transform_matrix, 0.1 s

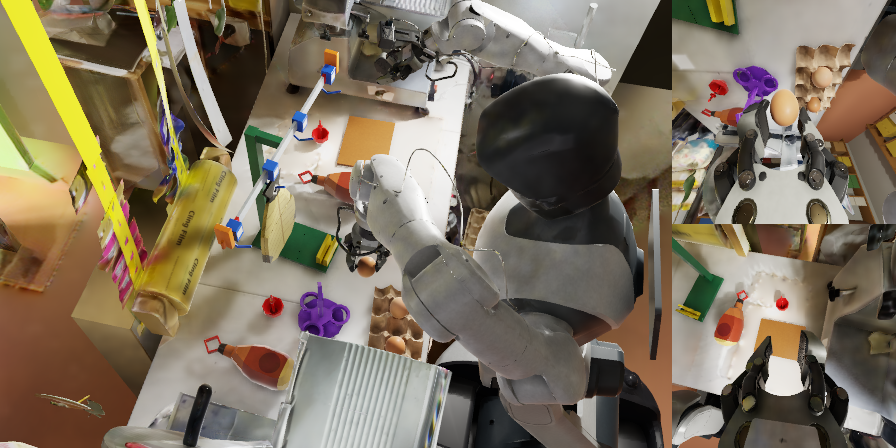R 432 -457 232, 74 19 -65, 25 -97 0, 37. L 342 43 176, 3 13 -99, -100 -9 -4, 37. Camera 239 700 1335, 14 -53 -84, -97 -26 1
right matrix: 0.626 0.255 0.737 0.432 0.167 -0.967 0.193 -0.457 0.762 0.002 -0.648 0.232; gripper: 0.037
left matrix: 0.089 -0.996 0.029 0.342 -0.988 -0.085 0.126 0.043 -0.123 -0.040 -0.992 0.176; gripper: 0.037

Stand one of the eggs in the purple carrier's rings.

right gripper: 0.038
left matrix: 0.094 -0.995 0.032 0.355 -0.990 -0.090 0.108 0.036 -0.104 -0.042 -0.994 0.184; gripper: 0.032
